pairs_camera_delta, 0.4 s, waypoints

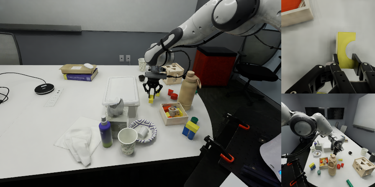R 76 20 946, -8 95 29, -99 -10 6, 29. Camera 605, 4 -82 -57

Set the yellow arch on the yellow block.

position x=+79 y=-21 z=-153 rotation rx=+1.2 ry=-17.7 rz=-13.4 grip=-29
